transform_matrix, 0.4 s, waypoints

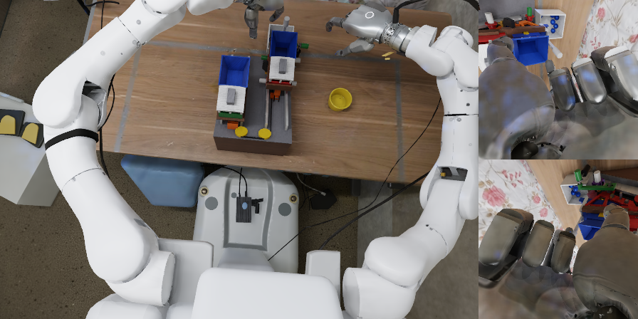R 631 -195 281, 25 13 -96, -83 -48 -28, 57, tips -69 -127 238, -65 -197 239, -29 -143 139, -8 -144 134, 11 -149 126. L 622 28 336, 15 18 -97, 78 -63 1, 58, tips -71 134 222, -70 203 223, -33 153 124, -12 156 120, 8 161 112. Camera 107 43 1037, 20 2 -98, 8 -100 0
right matrix: 0.493 -0.834 0.249 0.631 -0.870 -0.475 0.131 -0.195 0.009 -0.281 -0.960 0.281; gripper: 0.057; thumb: -0.069 -0.127 0.238; index: -0.065 -0.197 0.239; middle: -0.029 -0.143 0.139; ring: -0.008 -0.144 0.134; little: 0.011 -0.149 0.126
left matrix: 0.609 0.778 0.155 0.622 0.758 -0.628 0.177 0.028 0.235 0.009 -0.972 0.336; gripper: 0.058; thumb: -0.071 0.134 0.222; index: -0.070 0.203 0.223; middle: -0.033 0.153 0.124; ring: -0.012 0.156 0.120; little: 0.008 0.161 0.112

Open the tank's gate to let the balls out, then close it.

done
